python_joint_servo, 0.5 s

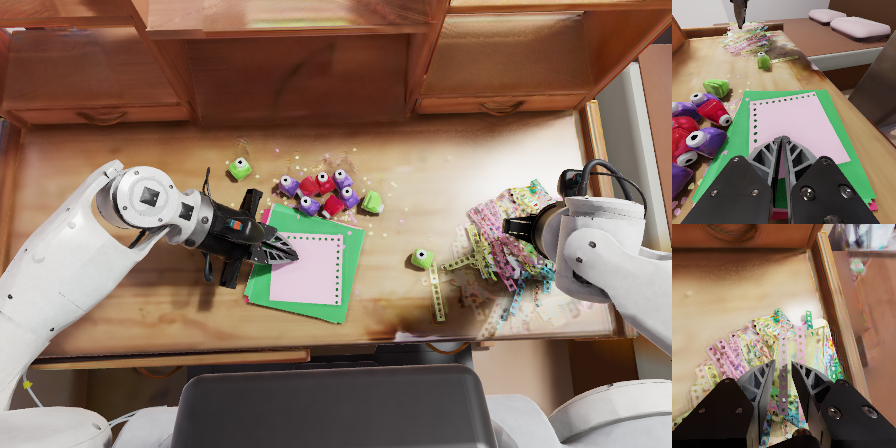R joints -120 -17 84 -132 108 28 -66, 266 -321 55, 31 -17 -94, -18 -98 12, 19. L joints 81 -42 -49 -99 -3 -1 -66, 246 67 17, -20 -73 -65, -96 28 -1, 0. Camera 96 -2 832, 23 -1 -97, -3 -100 0
right.servo_j([-2.103, -0.300, 1.458, -2.298, 1.880, 0.492, -1.149])
right.gripper.move(0.019)
left.servo_j([1.406, -0.724, -0.856, -1.721, -0.060, -0.010, -1.144])
left.gripper.move(0.000)

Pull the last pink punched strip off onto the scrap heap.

right.servo_j([-2.314, -0.254, 1.969, -2.403, 2.207, 0.634, -1.298])
right.gripper.move(0.080)
left.servo_j([1.408, -0.723, -0.853, -1.719, -0.055, -0.007, -1.143])
